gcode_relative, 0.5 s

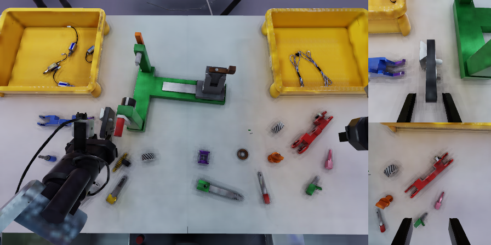R 247 -385 155, 12 -2 -99, 3 -100 3, 45. L 264 240 39, 70 -3 -71, -5 -100 -1, 30. Camera 143 3 602, 29 0 -96, 1 -100 0

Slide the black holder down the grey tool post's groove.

T2 G91 G1 X6.7 Y-0.2 Z-6.8 A0.0 B0.0 C0.0 S29.4
